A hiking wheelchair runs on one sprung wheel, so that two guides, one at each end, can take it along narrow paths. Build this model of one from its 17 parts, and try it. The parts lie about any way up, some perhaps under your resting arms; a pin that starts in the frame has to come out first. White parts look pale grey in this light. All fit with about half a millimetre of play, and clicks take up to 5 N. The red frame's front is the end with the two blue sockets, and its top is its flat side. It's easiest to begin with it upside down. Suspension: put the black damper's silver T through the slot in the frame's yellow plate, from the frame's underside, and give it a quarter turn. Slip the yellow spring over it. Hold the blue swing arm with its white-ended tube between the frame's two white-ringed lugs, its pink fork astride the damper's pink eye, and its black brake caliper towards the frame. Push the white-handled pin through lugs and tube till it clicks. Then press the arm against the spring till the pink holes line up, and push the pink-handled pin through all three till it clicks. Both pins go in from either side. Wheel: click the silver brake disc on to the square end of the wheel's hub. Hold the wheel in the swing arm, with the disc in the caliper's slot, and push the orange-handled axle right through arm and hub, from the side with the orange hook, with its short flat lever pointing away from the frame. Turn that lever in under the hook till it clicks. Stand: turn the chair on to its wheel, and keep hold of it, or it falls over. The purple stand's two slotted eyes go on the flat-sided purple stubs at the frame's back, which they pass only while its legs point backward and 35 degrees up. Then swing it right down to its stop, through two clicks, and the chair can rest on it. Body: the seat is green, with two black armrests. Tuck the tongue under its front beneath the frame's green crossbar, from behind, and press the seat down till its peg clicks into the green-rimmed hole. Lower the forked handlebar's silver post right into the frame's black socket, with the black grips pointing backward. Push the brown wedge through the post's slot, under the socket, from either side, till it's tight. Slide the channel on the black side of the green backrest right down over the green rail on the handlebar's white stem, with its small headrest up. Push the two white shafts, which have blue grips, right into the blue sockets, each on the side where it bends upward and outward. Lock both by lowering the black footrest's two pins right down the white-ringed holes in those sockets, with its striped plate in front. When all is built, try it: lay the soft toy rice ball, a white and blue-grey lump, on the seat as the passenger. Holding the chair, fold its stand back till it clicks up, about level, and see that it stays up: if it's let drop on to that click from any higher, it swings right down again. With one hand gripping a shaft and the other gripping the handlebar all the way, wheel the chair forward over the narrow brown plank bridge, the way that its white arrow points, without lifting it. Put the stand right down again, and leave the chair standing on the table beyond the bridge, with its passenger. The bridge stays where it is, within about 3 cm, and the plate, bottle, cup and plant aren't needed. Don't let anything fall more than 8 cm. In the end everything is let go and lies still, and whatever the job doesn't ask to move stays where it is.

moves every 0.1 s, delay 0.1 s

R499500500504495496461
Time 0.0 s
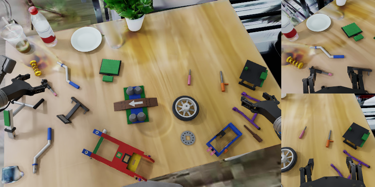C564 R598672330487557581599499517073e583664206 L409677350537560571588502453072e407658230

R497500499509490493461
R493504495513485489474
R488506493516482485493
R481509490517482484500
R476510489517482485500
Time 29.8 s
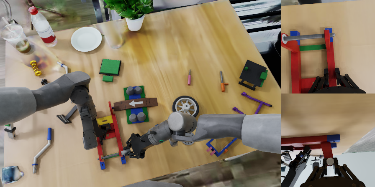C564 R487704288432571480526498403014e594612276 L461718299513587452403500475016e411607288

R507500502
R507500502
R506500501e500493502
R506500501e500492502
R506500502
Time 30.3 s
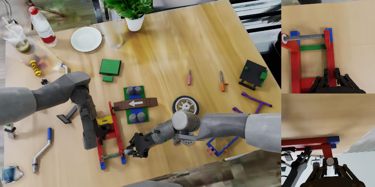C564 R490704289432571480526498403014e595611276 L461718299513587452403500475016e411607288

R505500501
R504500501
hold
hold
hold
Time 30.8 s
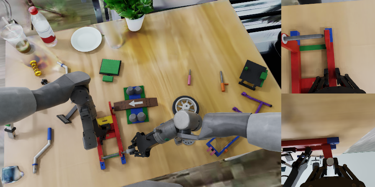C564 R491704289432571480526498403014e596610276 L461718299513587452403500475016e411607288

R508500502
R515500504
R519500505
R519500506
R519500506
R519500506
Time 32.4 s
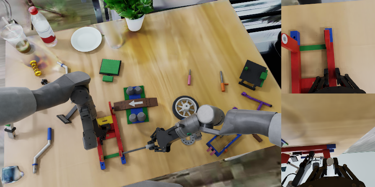C564 R509704293432571480526498403014e604605271 L461718299513587452403500475016e411607288

R504500502
R501500502
hold
hold
hold
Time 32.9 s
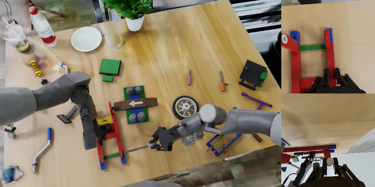C564 R510704294432571480526498403014e605604271 L461718299513587452403500475016e411607288

hold
R504506503500499497490
R509513507500499494490
R513516511501500493490
R513515511502500494490
R512513510502500495490
R507507505
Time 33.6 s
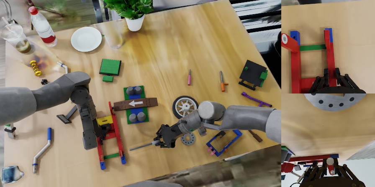C564 R515710298438576481526497404014e602605273 L461718299513587452403500475016e411607288

R505506504501501498490
R506507504
R506506504501500498490
R503506501
R500507500
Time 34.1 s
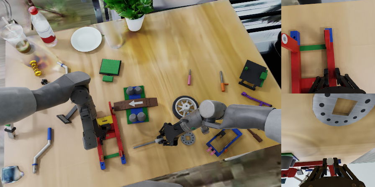C564 R518713301441579483526498403014e601605273 L461718299513587452403500475016e411607288

R500508499
R500506499
R500505500
R500506500
R500505499
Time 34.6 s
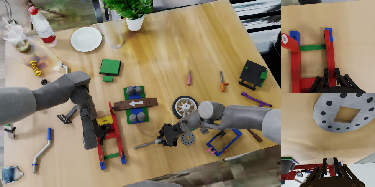C564 R518716301442579482526498403014e600607273 L461718299513587452403500475016e411607288

R500503499
hold
hold
R500501500500500500519 L500500500500500500518
R500501500500500500519 L500500500500500500518
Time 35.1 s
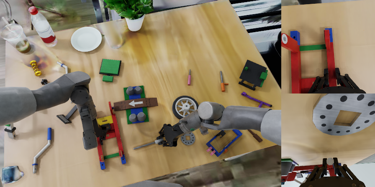C564 R518716301442579482526497403015e600607274 L461718299513587452403500475017e411607288

R500501500500500500515 L500500500500500500515
hold
hold
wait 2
R503496500 L500496502
R506492502 L499491504
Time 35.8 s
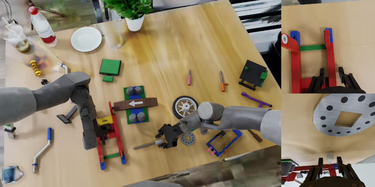C564 R518716301442579482526497403031e600607273 L461718299513587452403500475033e411606288

R512485504 L498483509
R515479505 L497478513
R515479505 L497478514
R513481505 L497480513
R508489503 L498489507
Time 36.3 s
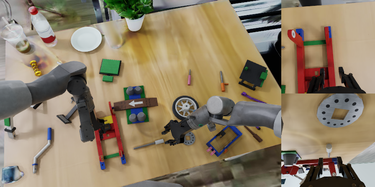C564 R524709302442579482526497403031e604602271 L460709303512586451403500475033e410602288

R502495501 L500496503
Le502496502
hold
hold
hold
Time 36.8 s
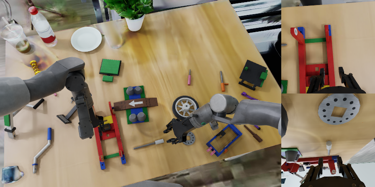C564 R525707303442579482526498403031e606601270 L459707305513587452403500475033e410600288

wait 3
L500499501501495504500
L499499501502489509500
L497498502504481514500
L495497503506476518500
L492496505507475518500
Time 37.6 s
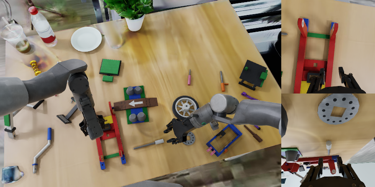C564 R525706303442579482526498403031e606600270 L459707306508591459412487454033e410597288

L491496507507475517500
R492496503501502498500 L487496511508474516500
R483492507503504496500 L485497513509474515500
R466483511504503496500 L481498516509473513500e492501494
R456477514503502497500 L479498518510473513500e492504494
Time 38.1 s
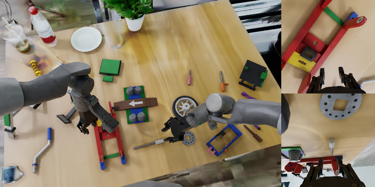C564 R522705305445582486521498402031e604599272 L453705312496597475451476416033e408593286

R452475515503501498500 L477500520511473512500
R453476516503502497500 L476500521511473510500
R454476518503502497500 L472501522512473509500
R453475518504502498500 L470501524512472509500
R454476518504502498500 L470502524513472508500
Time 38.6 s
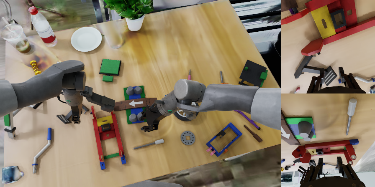C564 R500693313450586492516500401031e590594280 L440705324485599492503493400033e404595284

R454476517503502497500 L470502526514472507500
R458478516503502497500 L470503523514472506500
R461480513503502497500 L470504523515472505500
R472486510503503497500 L472505521516472503500
R479489507503503497500 L467502525518471505500
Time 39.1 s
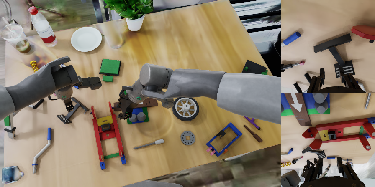C564 R480683320456590498511503401031e573591285 L427706337476597508550520416033e400603280

R490494505502502498500 L467502524520469504500
R494496502 L467504521521467503500
R498499502 L470505517521466500500
R498499502e503507500 L471505515522466499500e495507494
R498499502e503508500 L476504511522469499500e496503495
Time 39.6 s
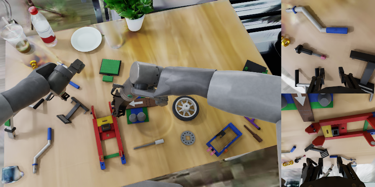C564 R477682322458591500510505401031e569590286 L416707349466590526582542461033e398611277

R498499500 L480502510520475499500
L489504505520477496500
L490504503521477495500
L494504502521478494500
L494504501521478494500
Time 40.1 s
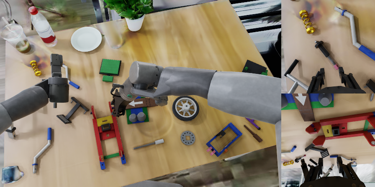C564 R477681322458591500509505401031e569592286 L409708355456579542590539521033e396614273

L497504500521479492500
Re503507500 L497504499522480491500
Re503508500 L497502499520483492500
L497503497518486493500
L498502498514489495500
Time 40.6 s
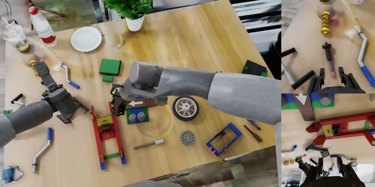C564 R476681322458591501509505401031e570594286 L407708357450567555578507562033e395620270

L498503498509493496500
L500501500504497498500
hold
hold
hold
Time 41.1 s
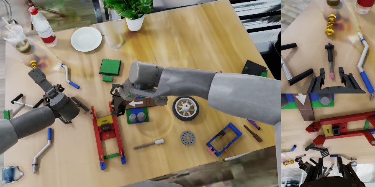C564 R476681322458591501509505401031e570594286 L407709356449564557572496569033e395622269

L494508507
L488515513
L484518514
L483518514499499502500
L488512509
L495507504
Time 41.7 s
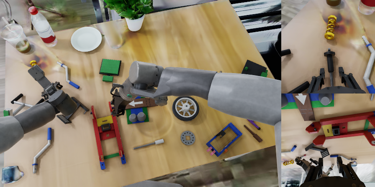C564 R476681322458591501509505401031e570594286 L401716363448563557572497569033e399626271

L498503501500500500466
L499501500500500500466
L499501500500500500480
L499501500500500500487
L499500499500500500487
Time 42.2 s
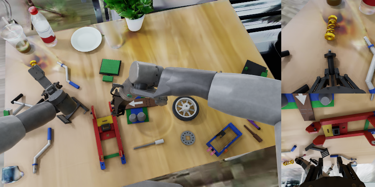C564 R476681322458591501509505401031e570594286 L401717364447563557572498569013e399626272

L500500499500500500487
L499498499
L499495500
L498486500
L498479501
L498474502
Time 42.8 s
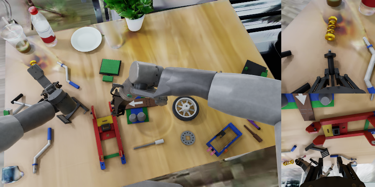C564 R476681322458591501509505401031e570594286 L401714363447563557572498569013e398625271

L499473502
L499482502
L499493502
hold
hold
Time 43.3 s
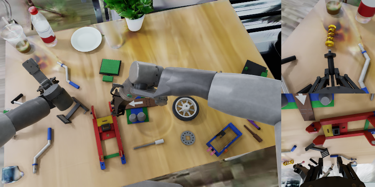C564 R476681322458591501509505401031e570594286 L401706363448563557572498569013e395621270

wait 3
R501501502499495503500 L504492495503505505490
R503502503499491506500 L510486490506510509490
R512508513498488509500 L516484483509515514490
R517512518496485511500 L518481479512519519490
R519513521496487510500 L519483476511521520490
R514511516497488509500 L517482477510520520490
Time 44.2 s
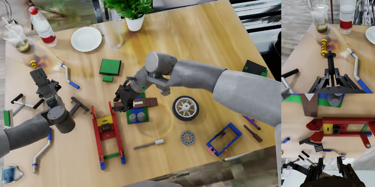C564 R480683327445582486530504405031e572598286 L407694358452536580587507549013e391619265

R506508509498491507500 L513482479510519521490
R502505504499494505500 L512482480510520521490
R499502500499497503500 L510484481509519522490e489501478
L508484482509518522490e490501477
R497499499 L506487482509518522490
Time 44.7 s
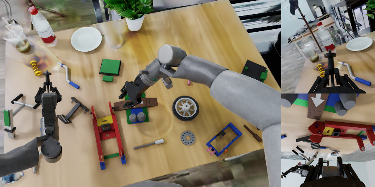C564 R484686330440576477541505409031e569605285 L416682350481501598592536518013e386618258

R497499499 L506487484509518523490
R498499499 L508490485509517524490
R498499498 L509491486509517525490
R498499499 L510495486509517525490e495499486
R498499499 L510497487510517524490e496501486
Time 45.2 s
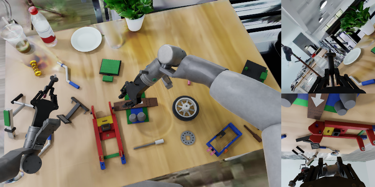C564 R484686330440576477541505409031e569605285 L423674342521480596571571499013e383616252

R498499499 L511501487510515524490
R498499499 L514503487510515525490
R498499499 L517504487510516525490
R498499499 L516506489511515525490
R498500499 L518509490511515525490
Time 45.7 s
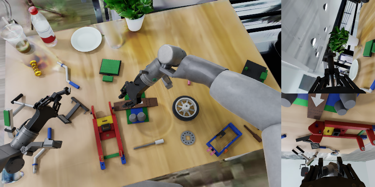C564 R484686330439576477541505409031e569605285 L432674334559480578531595501013e382615249

L521511490511515525490e499500496
L522512490512515525490e499501496
L519514491513514525490
L520515492513514525490
L521513494513514524490
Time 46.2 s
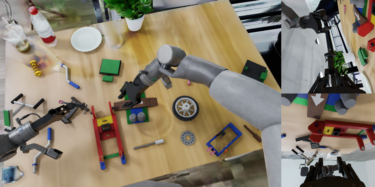C564 R483686330439576477541505409031e569605285 L444682327585499553487597522013e381615248

L521512495514514523490
L520513496515514523490
L519513497515514523490
L519512498515515523490
L517511500516515522490
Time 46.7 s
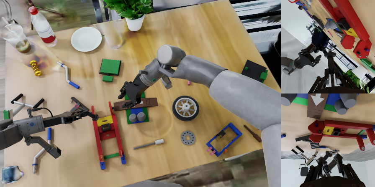C564 R483686330439576477542505409031e569605285 L454691322591528532458573554013e381612250

L516509501516515521490
L514507502514513518490
L513505503512511515490
L511505502511511513490
L511504502510510512490
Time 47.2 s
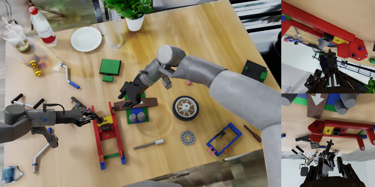C564 R483686330439576477542505409031e569605285 L460697322583552521455538581013e382610252

L509505502510509512490e501503501
L509504501510510511490e501504501
L509505501509509510490
L509506501509509510490
L508504501508509509490
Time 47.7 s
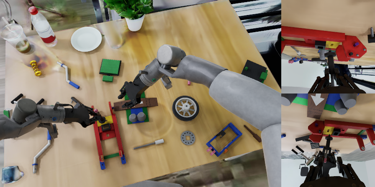C564 R483686330439576477541505409031e569605285 L463701323573566519465512593013e382611253

L507504501506508507490
L506503501505505505490
L505502500504504504490
L503502499501502502490
L502501500
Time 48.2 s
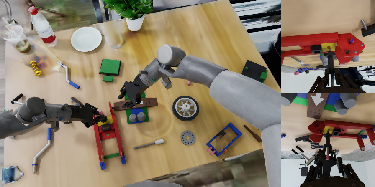C564 R483686330439576477541505409031e569605285 L466702324568571518475499597013e383611255

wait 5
L500502499
L500503499500498500490
L500503499
L500501497
L499501499
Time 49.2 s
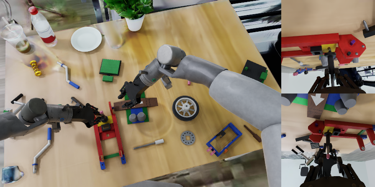C564 R483686330439576477541505409031e569605285 L466703324567571519473499596013e383611255

hold
hold
L500500499
L499500498
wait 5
L500502500
L501503500
L501504500
L501503501
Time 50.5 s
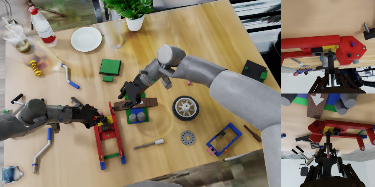C564 R483686330439576477541505409031e569605285 L466704323567571519473499596013e383611255

L500502501
hold
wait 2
L501502501
L501503501
L500504500
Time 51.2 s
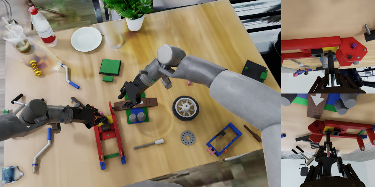C564 R483686330439576477541505409031e569605285 L466705323567571519473499596013e384612256

L500504500
L500503500
hold
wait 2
L500500500500489499490
L500500500500478499490
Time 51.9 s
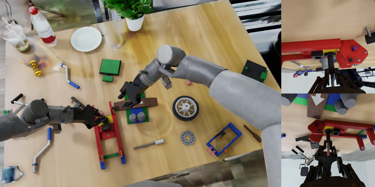C564 R483686330439576477541505409031e569605285 L466706324567571522470499595013e384612256

L500500495499475500490
L501500495499475500490
L502500495499475499490
L502500495499475499490
L502500495499476500490
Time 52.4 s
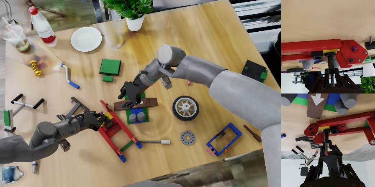C564 R483686330439576477541505409031e569605285 L465706325549571551429499570013e382612251

L504500495499476499490
L505500496499475499490
L505499497500475499490
L505499497500476499490
L505500498500476499490
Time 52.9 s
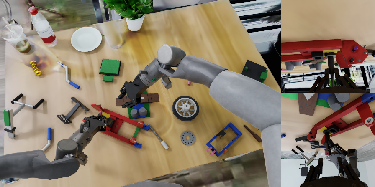C564 R483686330439576477541505409031e569605285 L464706324519571568404499529013e386620254

L505499499500475499490e522536512
L505499500500475498490e526538511
L505500500500474498490
L504500501500486498490
L502500501500497499490
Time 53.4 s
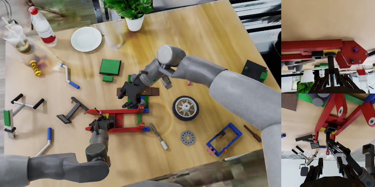C564 R483686330439576477541505409031e569605285 L465706323490571570401500485013e397636260

hold
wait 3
R501510494499506498500
R502520489498512496500
R512532477498515493500
R518540471499517492500
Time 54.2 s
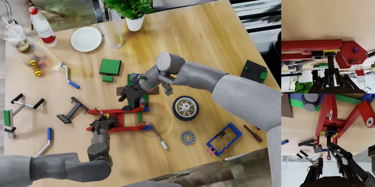C564 R483690329439578482533504406031e572606285 L465706324489571569401500484013e398637260

R522536468499514491500
R522529470499511491500
R516518478500507494500
R512512483500503496500
R507505492
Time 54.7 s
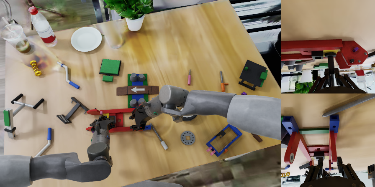C564 R492706316449586497508501400031e584608281 L465706324489571569401500484013e398637260

R503502497
R502501499
R502501499
R502501499
R502501499
R502501499
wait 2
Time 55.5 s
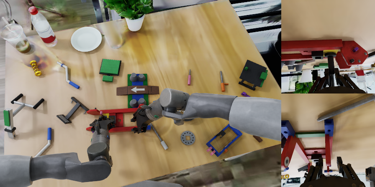C564 R493707314450587497508501400031e585608281 L465706324489571569401500484013e398637260

hold
R495509500
R491516500
R490515498
R492512499
R493510500
R494509500
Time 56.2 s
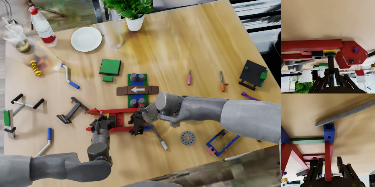C564 R490713314450587497508501400031e581612282 L465706324489571569401500484013e398637260

R495507500
R495506500
R495505500
R496504500
R496504501
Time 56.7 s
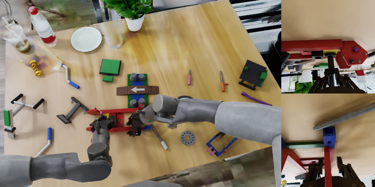C564 R488716314450587496508500400031e579614282 L465706324489571569401500484013e398637260

R496504501
R497503500500500500468
R498501501500500500468
R499500501500500500481
R499500500500500500485
